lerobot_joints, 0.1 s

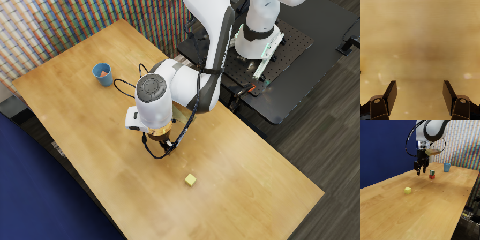R joints -5 30 15 -114 -11 143 18, 601 99 95, 0 0 -100, -3 -100 0, 64. Camera 763 373 892, -30 -34 -89, -74 67 0
{"j1.pos": -5.1, "j2.pos": 29.5, "j3.pos": 14.6, "j4.pos": -114.2, "j5.pos": -10.8, "j6.pos": 143.4, "j7.pos": 17.9, "grip.pos": 72}

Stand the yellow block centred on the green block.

{"j1.pos": 2.2, "j2.pos": 34.1, "j3.pos": 15.2, "j4.pos": -109.7, "j5.pos": -14.0, "j6.pos": 142.8, "j7.pos": 22.1, "grip.pos": 72}
